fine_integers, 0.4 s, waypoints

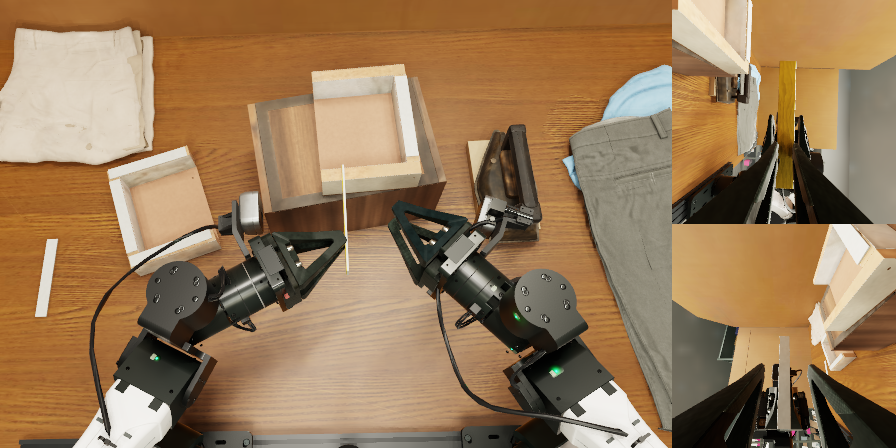R 261 -53 288, 72 70 -2, -2 -2 -100, 47. L 234 25 289, 46 -89 -1, 2 0 100, 17. Camera 27 23 907, 35 0 -94, -2 -100 -1
26073,-5293,28779,-14998,6318,-6178,4737,23355,2498,28890,15439,3918,3669,1667

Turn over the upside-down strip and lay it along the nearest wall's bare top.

25775,-966,31408,-14516,5951,-6284,4662,23355,2498,28890,15457,3916,3674,906
